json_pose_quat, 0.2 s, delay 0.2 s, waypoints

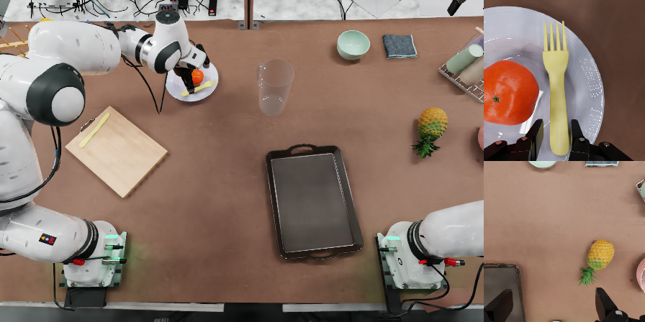R 520 -545 477, -10 1 -99, 8 -100 -2, 89. L 599 242 56, 0 0 -100, -92 -39 0, 34. Camera -89 14 1026, 36 2 -93, 0 -100 -2
{"right": {"position": [0.520, -0.545, 0.477], "rotation": [0.007, -0.998, -0.041, 0.050], "gripper": 0.089}, "left": {"position": [0.599, 0.242, 0.056], "rotation": [0.001, -0.834, 0.552, -0.002], "gripper": 0.034}}

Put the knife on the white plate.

{"left": {"position": [0.589, 0.253, 0.109], "rotation": [0.001, -0.832, 0.554, -0.001], "gripper": 0.045}}
